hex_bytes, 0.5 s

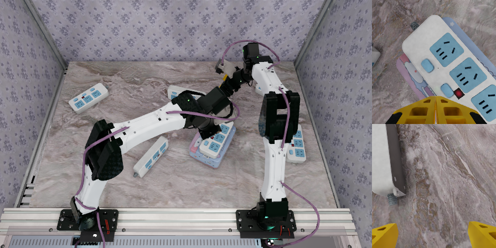R 157 834 703, -56 78 29, 44 -2 90, 66. L 91 775 463, 32 88 34, 38 21 -90, 0. Camera 932, 0 85 52, 100 0 0

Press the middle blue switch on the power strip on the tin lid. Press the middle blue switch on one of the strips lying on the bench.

5CD9AA6DF6D86C589ABCC7FB80D7FA80580B80DFFF
